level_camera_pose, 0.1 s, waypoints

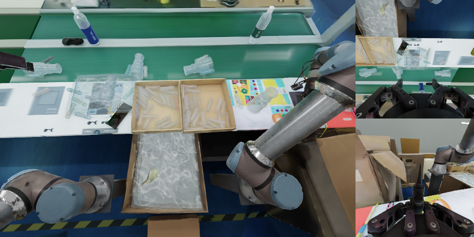R 702 683 303, -15 50 -85, -98 0 18, 24. L -454 332 277, -2 88 48, -100 0 -5, 88. Camera 755, 2 93 36, 100 -2 0
R675671326485550415402500518024 L386583319498588548400500495088

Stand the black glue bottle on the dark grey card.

R679671331487550414401500515000
